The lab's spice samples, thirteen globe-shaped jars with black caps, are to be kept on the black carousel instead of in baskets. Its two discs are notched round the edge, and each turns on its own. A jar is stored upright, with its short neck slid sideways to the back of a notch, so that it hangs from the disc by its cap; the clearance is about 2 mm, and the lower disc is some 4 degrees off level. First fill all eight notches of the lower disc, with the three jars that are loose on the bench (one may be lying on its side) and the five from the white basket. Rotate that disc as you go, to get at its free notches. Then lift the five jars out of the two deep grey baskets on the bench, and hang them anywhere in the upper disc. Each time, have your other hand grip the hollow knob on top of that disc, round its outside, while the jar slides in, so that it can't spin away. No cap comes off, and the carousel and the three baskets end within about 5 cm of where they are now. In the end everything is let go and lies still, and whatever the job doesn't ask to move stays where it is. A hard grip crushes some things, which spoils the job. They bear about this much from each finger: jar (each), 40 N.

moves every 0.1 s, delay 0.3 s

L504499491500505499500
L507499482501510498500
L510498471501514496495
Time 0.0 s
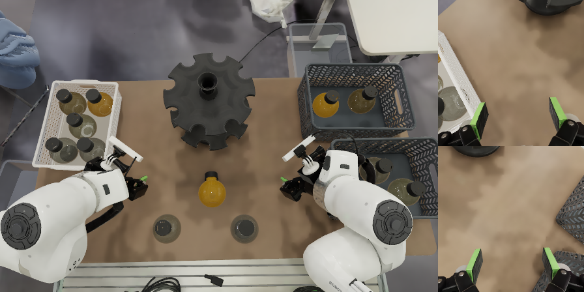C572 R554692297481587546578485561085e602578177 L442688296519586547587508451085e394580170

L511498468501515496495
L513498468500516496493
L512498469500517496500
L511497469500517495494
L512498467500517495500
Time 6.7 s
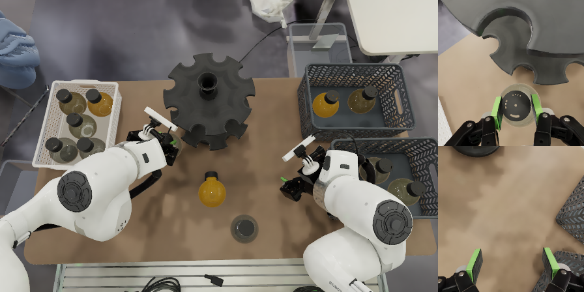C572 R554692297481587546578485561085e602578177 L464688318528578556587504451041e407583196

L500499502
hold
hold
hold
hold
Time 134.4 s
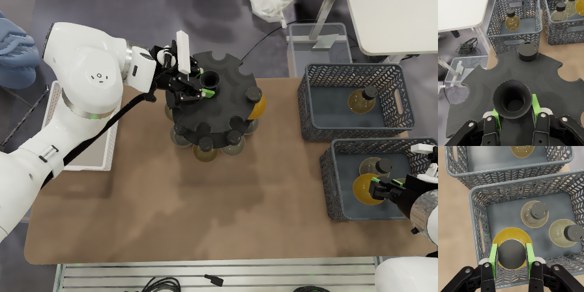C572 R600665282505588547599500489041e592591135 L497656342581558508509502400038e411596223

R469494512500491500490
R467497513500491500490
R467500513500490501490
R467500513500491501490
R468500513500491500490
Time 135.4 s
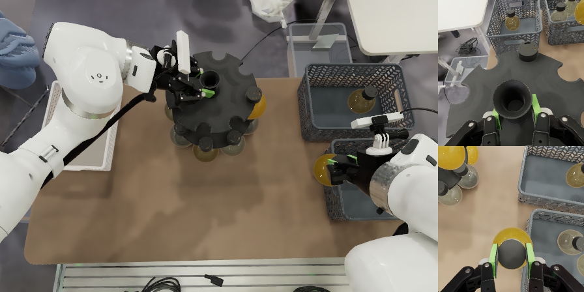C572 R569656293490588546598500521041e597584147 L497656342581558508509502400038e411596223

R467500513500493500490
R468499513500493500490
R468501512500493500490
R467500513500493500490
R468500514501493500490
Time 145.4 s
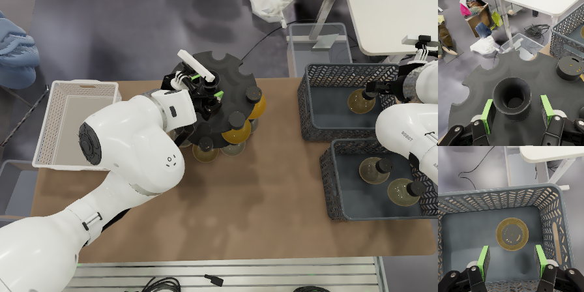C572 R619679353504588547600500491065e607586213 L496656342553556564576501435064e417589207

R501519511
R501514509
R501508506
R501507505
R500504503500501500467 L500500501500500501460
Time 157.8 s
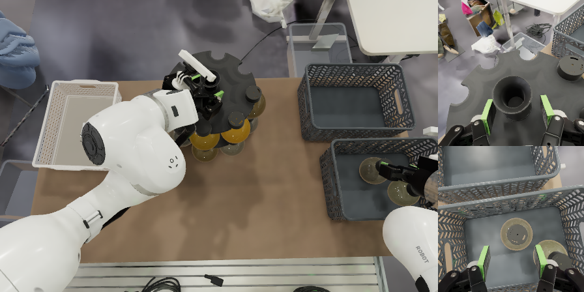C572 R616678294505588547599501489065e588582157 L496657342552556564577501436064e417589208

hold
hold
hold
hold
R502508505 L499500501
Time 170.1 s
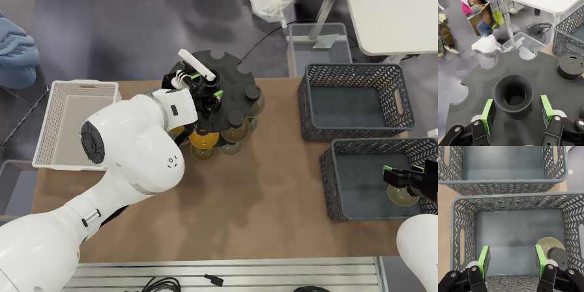C572 R614670290500588547600501498065e587585148 L496657343552557564577501436064e417589208

R517507490501507500500
R513506492501505500500
R513506491500506500500
R516507490500506500500
R513505493500505499500
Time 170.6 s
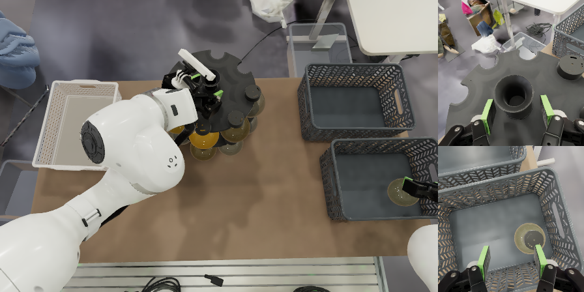C572 R627674283508588546598501481065e582587146 L496657343552557564577501436064e417589208

R506503495500503500500
R506503495500503500500
R506502496501503500500
R507504495500503500500
R506504496500503500500
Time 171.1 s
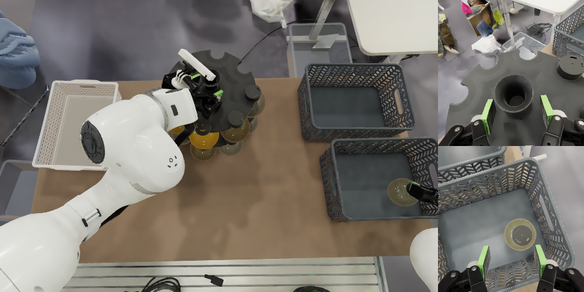C572 R632677279512588545596501473065e580587147 L496657343552557564577501436064e417589208

R506503496
R506504496500503500500
R505503497
R502501499
hold
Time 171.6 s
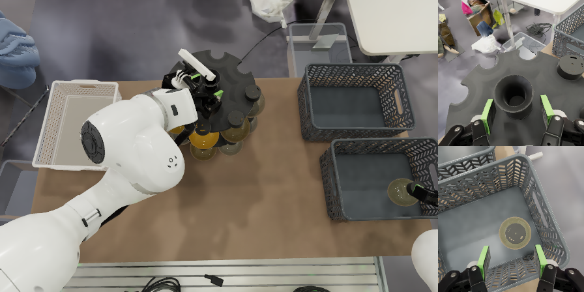C572 R635678278514589544595501469065e579588147 L496657343552557564577501436064e417589208

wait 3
R503509504 L500499501
R505518509 L499499502
R506526513
R504525514
R502519511
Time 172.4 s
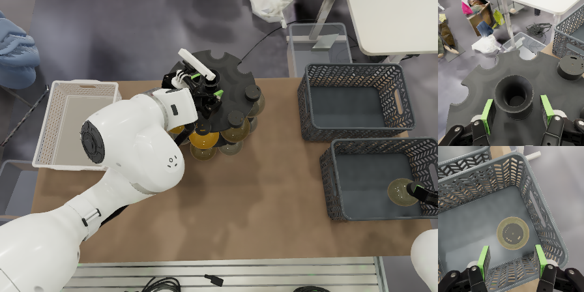C572 R636681278514589544594501467065e580587149 L496657343552556564577502436064e417589208

R502514509
R501509506
R501507504
R500504502501500499467 L500500500499500501460
R500502501501500499467 L500500500499500501460
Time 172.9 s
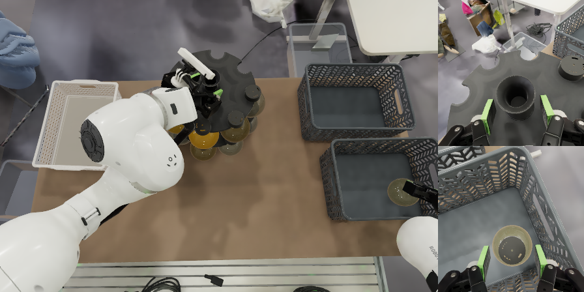C572 R638691283515589544594501467065e588581162 L496657344552557564577501436064e417589208

R499501500501500500470 L499501500500500500461
R500500500500500501480 L499501499500500500470
R500500500500500500489 L500500499500500500479
R500500500500500500491 L499500501500500501484
R500489500500500500491 L499500501500500500484
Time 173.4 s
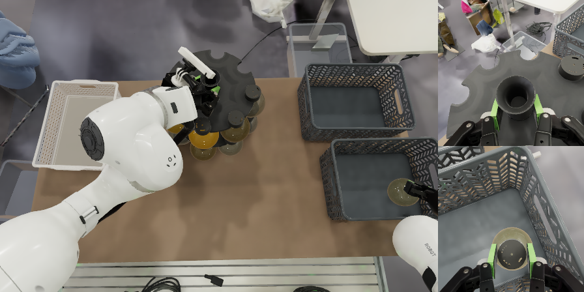C572 R638693284515588545594500467043e589580164 L496657343552557564577501436040e417589208

R501479500500500500491 L499500501500500500484
R500467499 L499500501500503500490
R500465498 L499500501500506500490
R500465498 L499500501500507500490
R499465499 L500500500500507500490
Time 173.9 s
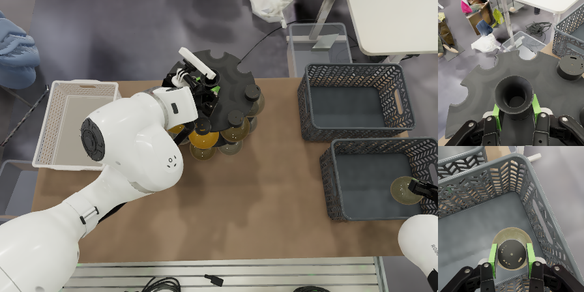C572 R639687284515588545595501467042e586581161 L496657343552557563577501436038e417589208

R498465500499499500490 L501500500500508500490
R497464501 L501500500500509500490
R499478500 L501500500500505500490
R492481503500497500490 L501500500500507500490
R485479506500493500490 L501500500500510500490
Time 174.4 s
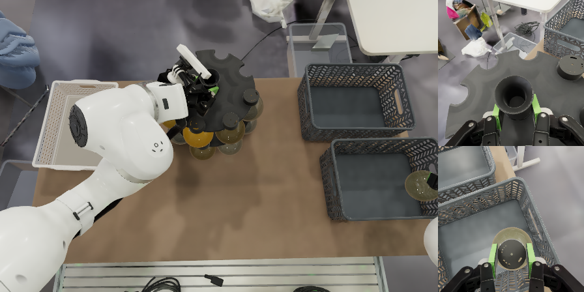C572 R638669285515588545595500468042e580586151 L496657344560558556567502426038e415589209

R485477506500494501490 L501500500500510500490
R483484507499493501490e500501498 L501500500500511500490
R478491512500491499490e503498501 L503500499500514500490
R468493517500489500490 L502500500499517499490
R469496516500489500490 L502500500499516500490
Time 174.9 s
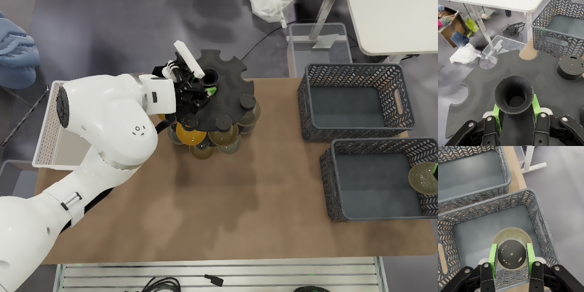C572 R632657287511588546597501476042e580587148 L495657344567558547556503417038e413589211

R471500516500489501490 L503500500500515500490
R470499517501489501490 L503500500500515500490
R469499517500489500490 L502500500499515500490
R470499517500489500490 L502500500499514500490
R470499517500490500490 L502500500499512500490
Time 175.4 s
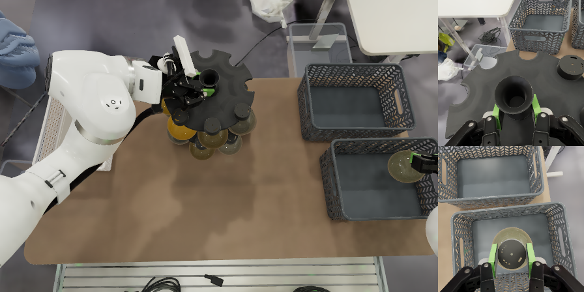C572 R617655295502588548600500496042e584585150 L495657343577558527531503405038e410592217

R470499517501490500490 L502500500499510500490
R469499516501490500490 L502500500499506500490
R469500516500490501490 L502500500
R471500517500490500490 L503500499
R470499517500490500490 L503500499
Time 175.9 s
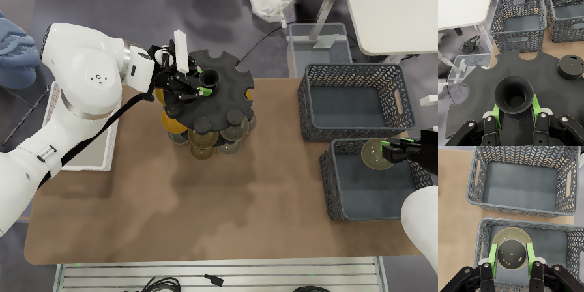C572 R601655303493588548599499515042e589582156 L495657344581558510510503401038e409596224

R469499517500491500490 L503500499
R470499517500491501490
R470499517500491500490
R470499517500491500490
R469499516500491500490
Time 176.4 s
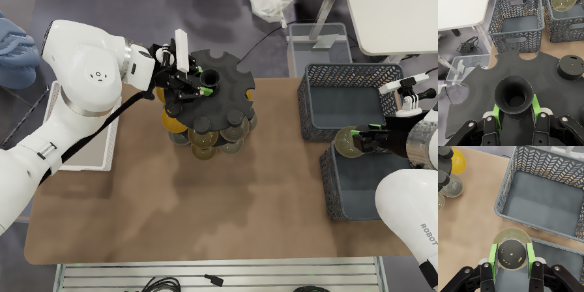C572 R585655311485588546595500533042e592580164 L496657344581558509509503400038e409597225

R471499517500491500490
R471499517501492500490
R470499517501492500490
R470500516500492500490
R470500517500492500490
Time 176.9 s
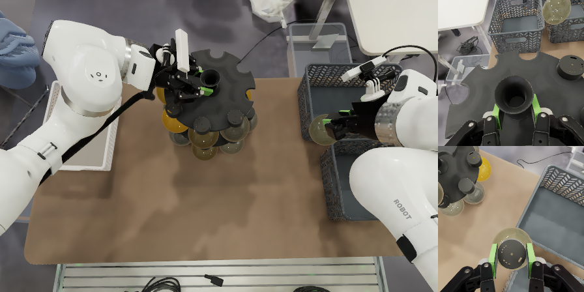C572 R569655319477588543588500548042e594578175 L496657344581558509509502400038e409597225

R471500518500492500490
R470501517500493499490
R471501517500493499490
R472501516500494500490
R483501510500496500490
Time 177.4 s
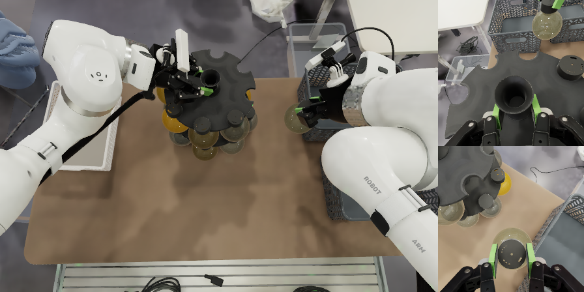C572 R553655327471587540580499560042e595579187 L496657344581558509509502400038e409597225

R487501508500497500490
R486501508500496499490
R483501509500496500490
R489502508499497500490
R495500504
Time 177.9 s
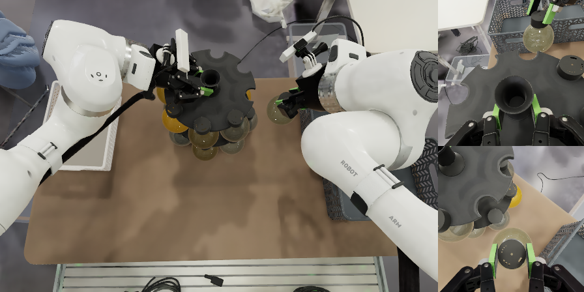C572 R541656333468587537574499567042e595580196 L496657344581558509509502400038e409597225

R494499503
R494500503500499499490
R493501504
R494501504500499500490
R494500504500498500490
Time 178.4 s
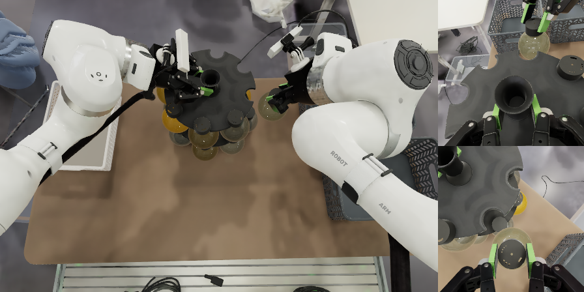C572 R536657336466587535571499570042e595582201 L496657343581558509509502400038e409597225

R494500504
R496500502
hold
hold
hold
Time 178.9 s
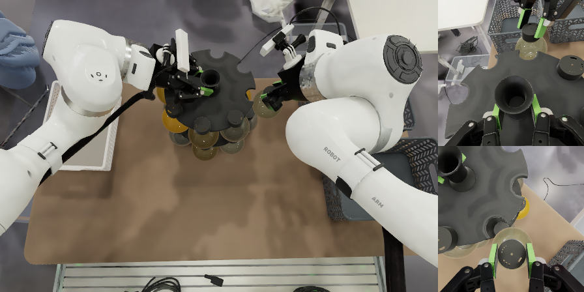C572 R533657338465587535570499572042e595583204 L496657343581558509509502400038e409597225

R495500501
R490500502500499500490
R485501503500498500490
R486501504500498500490
R492500503
R493500502500499500490
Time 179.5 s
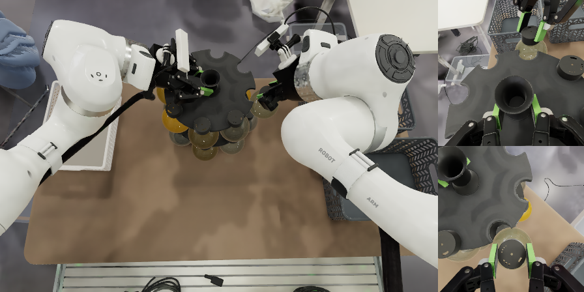C572 R530657338465587534569499572042e595583206 L496657343581558509509502400038e409597225

R493500502
R492500502500498500490
R494500502
R495500502
R493500502
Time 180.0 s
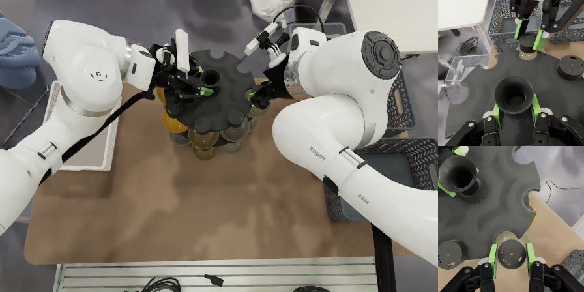C572 R525658339464587534567499574042e595584208 L496657343581558509509502400038e409597225

R493500502500499500490
R493500502
R496500501
R498500501
hold
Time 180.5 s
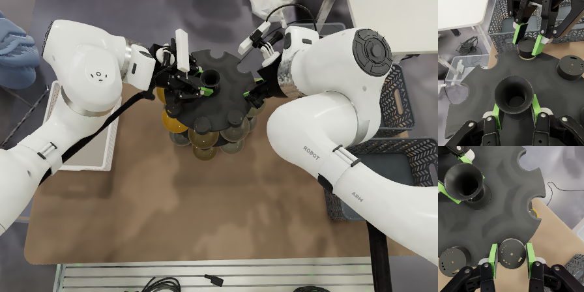C572 R522658339464587533566499575042e594585210 L496657343581558509509502400038e409597225

hold
R500500501500500500523
R500500501500500500523
R500500501500500500523
R501501500500500500514
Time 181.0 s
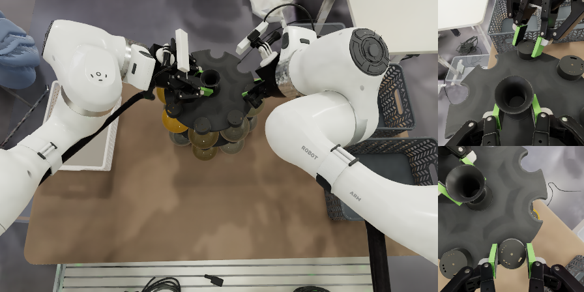C572 R522658340464587533566499575042e594586211 L496657343581558509509502400038e409597225

R507494496500500500506 L500500500501500500526
R513487493500501500500 L500500500501500500526
R519480489499502500500 L499500500500500500526
R520479488 L500499501500500500518
R523480490 L492493500500500500509
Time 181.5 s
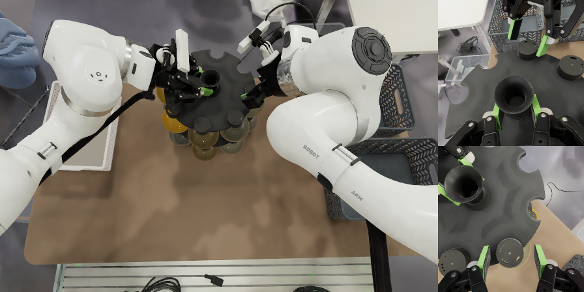C572 R523656340464587533566499575065e594585210 L496657343581558509509502400042e409597224

R524480492500501500500 L485488499
R524480492 L476482497
R523481493 L473481496
R520484494 L474479496
R516488496 L477480497
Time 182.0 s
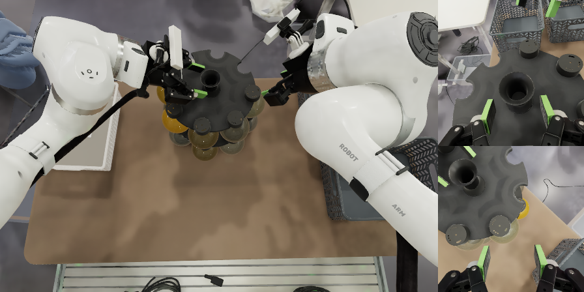C572 R535645335465587534568499573065e595582200 L492653343581558509509502400064e408596223

R507494497 L487488498
R503498498 L490491498
L490490499
L487487499
L489489499
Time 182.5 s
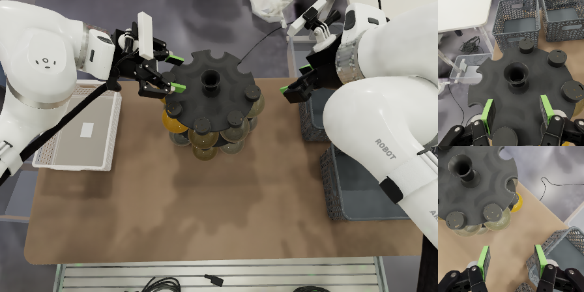C572 R543639334466588534569499573065e596580195 L481644342581558509509502400064e404592219

L495496499
L496496499
L495495499
L494494499
L494495500
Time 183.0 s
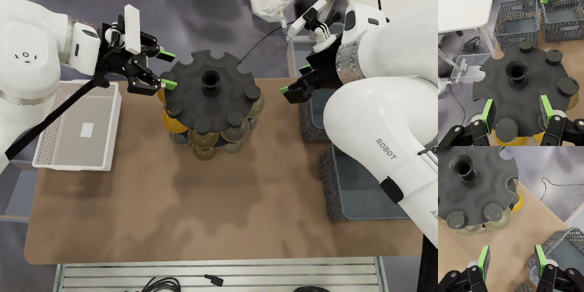C572 R543639334465588534568499573065e596580195 L477640341581558509509502400064e403591217

L495495500
L495495500
L497497499
hold
hold
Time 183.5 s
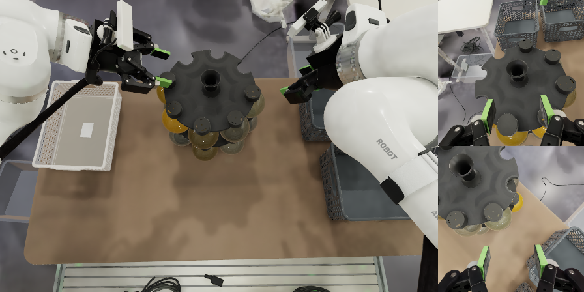C572 R543639333465587534568499573065e596580195 L474637341581558509509502400064e402591216

hold
hold
hold
hold
hold
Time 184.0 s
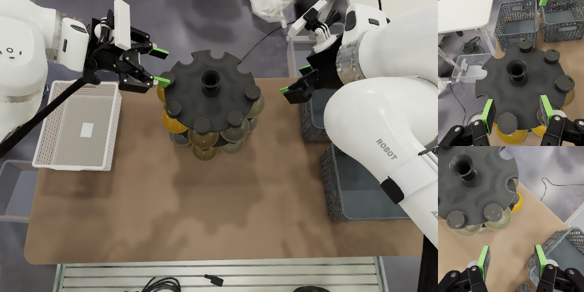C572 R543639333465587534568499573065e596580195 L473636341581558509509502400064e402591216

hold
hold
hold
hold
hold
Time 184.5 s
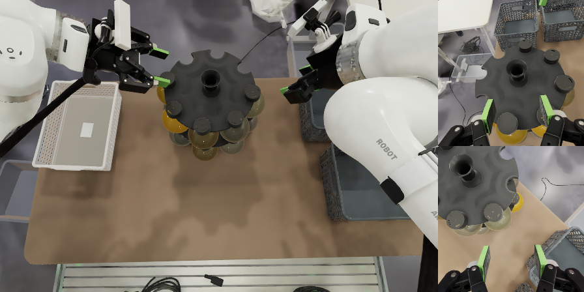C572 R543639333465587534568499573065e596580195 L473637341581558509509502400064e402591216

hold
hold
hold
hold
hold
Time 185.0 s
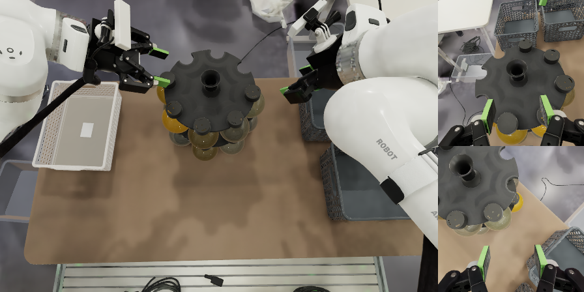C572 R543639333465587534568499573065e596580195 L473637341581558509509502400064e402591216

done
